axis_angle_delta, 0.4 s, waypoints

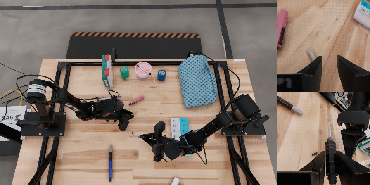R -86 -14 90, 36 86 -38, 74 -2 67, 13. L 40 57 42, 15 -82 -55, -84 -40 37, 18. Camera -305 5 1044, 43 1 -90, 0 -100 -1

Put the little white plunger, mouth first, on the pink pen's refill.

right position: 0.0 0.0 0.0; rotation: -0.84 -0.51 -0.19 0.1; gripper: 0.0
left position: 0.9 -0.1 -0.5; rotation: 0.32 -0.55 0.77 9.1; gripper: 1.8
